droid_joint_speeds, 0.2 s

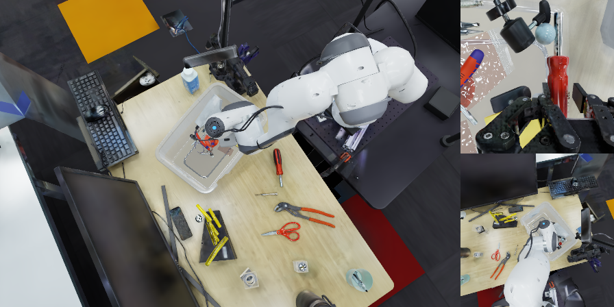R joints 7 37 -34 -124 -1 138 -125, 382 -294 30, -43 -21 -88, -88 -13 46, 35. Camera 719 84 1252, -18 -22 -96, -77 64 0

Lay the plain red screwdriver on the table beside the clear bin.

[-0.01, 0.01, 0.01, 0.00, 0.01, 0.01, 0.00, 0.60]
